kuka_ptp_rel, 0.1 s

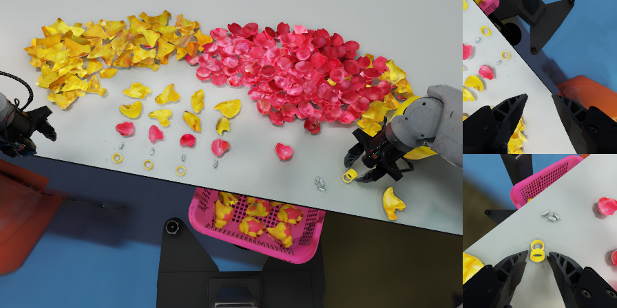R joints 4 -34 -44 -76 22 -33 56, 361 -306 30, -24 34 -91, 81 59 1, 39. L joints -1 -13 12 -84 10 -42 -74, 389 457 132, 0 0 -100, -64 76 1, 43. Camera 129 1 853, 32 1 -95, 1 -100 -1

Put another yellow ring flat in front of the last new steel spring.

R: PTP_REL {A1 0.05, A2 -0.01, A3 -0.01, A4 0.00, A5 -0.01, A6 -0.01, A7 0.04}
R: GRIP(0.0)
L: GRIP(43.1)
